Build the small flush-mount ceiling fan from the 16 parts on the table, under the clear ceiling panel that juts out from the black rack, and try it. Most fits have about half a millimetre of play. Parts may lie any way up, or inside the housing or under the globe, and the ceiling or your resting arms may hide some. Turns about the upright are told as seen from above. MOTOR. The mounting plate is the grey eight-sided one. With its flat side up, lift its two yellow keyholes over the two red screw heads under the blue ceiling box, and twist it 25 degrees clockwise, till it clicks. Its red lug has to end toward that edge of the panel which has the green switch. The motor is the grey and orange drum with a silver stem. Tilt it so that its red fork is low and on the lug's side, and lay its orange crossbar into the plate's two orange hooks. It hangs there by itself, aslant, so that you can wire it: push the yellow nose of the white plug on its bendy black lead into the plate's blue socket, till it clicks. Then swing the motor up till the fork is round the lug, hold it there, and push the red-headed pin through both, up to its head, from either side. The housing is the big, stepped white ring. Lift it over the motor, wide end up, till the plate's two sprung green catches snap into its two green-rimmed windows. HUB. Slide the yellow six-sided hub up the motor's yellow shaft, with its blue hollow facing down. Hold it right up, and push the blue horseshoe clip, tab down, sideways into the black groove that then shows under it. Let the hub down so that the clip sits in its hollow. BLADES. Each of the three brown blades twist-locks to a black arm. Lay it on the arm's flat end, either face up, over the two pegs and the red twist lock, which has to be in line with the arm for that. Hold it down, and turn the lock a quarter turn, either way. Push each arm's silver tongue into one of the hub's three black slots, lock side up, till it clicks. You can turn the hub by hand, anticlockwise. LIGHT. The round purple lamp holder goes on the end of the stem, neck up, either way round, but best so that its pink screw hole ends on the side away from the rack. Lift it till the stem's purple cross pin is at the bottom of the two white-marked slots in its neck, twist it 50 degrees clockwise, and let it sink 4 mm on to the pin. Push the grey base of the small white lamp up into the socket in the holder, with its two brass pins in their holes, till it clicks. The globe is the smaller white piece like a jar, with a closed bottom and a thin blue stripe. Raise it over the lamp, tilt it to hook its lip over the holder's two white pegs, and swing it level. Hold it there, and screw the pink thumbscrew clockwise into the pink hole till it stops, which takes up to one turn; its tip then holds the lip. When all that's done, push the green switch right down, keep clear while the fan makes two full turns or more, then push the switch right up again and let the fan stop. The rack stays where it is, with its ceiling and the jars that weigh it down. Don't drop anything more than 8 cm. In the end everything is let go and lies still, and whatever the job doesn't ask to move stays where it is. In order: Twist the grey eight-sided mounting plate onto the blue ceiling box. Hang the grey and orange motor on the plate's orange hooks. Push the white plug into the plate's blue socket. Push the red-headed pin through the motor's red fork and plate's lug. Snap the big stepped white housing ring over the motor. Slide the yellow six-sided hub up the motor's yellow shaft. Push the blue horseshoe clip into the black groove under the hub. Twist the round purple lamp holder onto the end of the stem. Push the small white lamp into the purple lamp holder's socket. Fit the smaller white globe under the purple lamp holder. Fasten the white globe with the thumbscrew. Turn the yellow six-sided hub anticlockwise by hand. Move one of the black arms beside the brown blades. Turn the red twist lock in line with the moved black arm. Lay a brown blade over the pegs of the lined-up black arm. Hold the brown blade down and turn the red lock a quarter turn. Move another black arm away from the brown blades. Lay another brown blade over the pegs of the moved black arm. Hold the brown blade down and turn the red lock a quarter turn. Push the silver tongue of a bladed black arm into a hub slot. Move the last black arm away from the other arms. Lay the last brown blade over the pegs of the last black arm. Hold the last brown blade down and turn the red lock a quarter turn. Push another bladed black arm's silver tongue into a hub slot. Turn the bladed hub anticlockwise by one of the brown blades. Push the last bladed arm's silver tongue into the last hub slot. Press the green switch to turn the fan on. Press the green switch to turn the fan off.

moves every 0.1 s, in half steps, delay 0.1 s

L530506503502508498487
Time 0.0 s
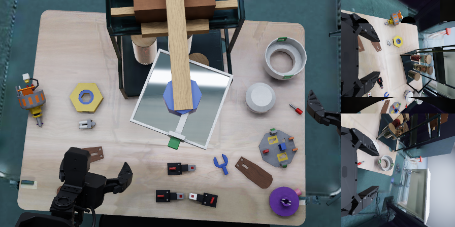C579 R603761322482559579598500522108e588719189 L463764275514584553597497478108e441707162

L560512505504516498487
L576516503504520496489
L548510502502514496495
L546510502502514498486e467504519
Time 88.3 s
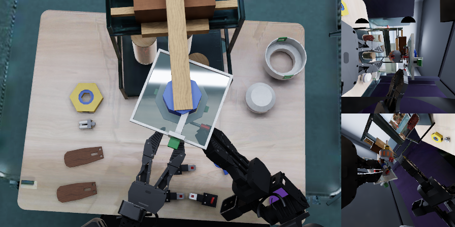C579 R519712283431464562474432432011e606708175 L505736287536500593593500464034e415708185

R496496502
hold
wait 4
L511500528
L520500555
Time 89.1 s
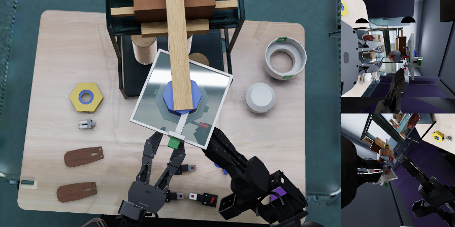C579 R518711284431464562474432431011e606708175 L505736287536500593593500464034e416709186

L525496571
L525496573
L525496573
L525496573
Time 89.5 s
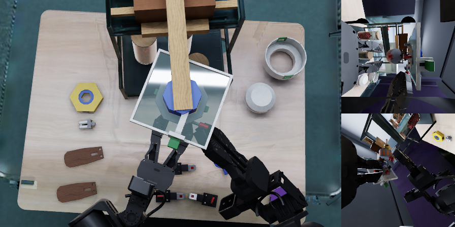C579 R518711284431464562474432431012e606708175 L510736300536501593593500464034e421714192

L523494563
L518492555e535520524
L507488524e516508503
L494484498
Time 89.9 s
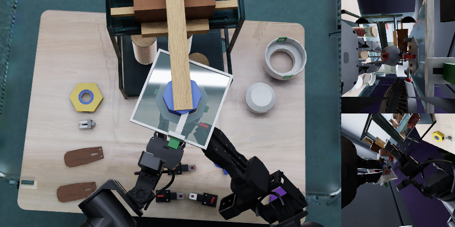C579 R518711284431464562474432431012e606708175 L515735311536500593593500464034e426718197

L491484480
L489486478
L491486476
L491484476
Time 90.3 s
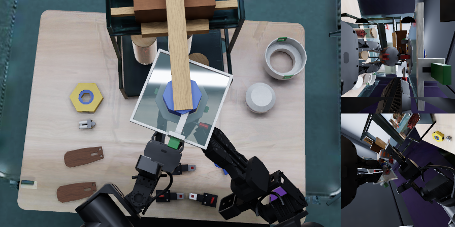C579 R518711284431464562474432431012e606708175 L513733308536501593593500464034e425717195

L491484478
L491486482
L493486486
L496488492
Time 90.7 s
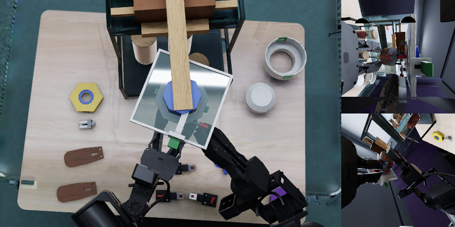C579 R518711284431464562474432431012e606708175 L511732304536501593593500464034e422715192

L498488494
L496488494
L496488494
L496488494
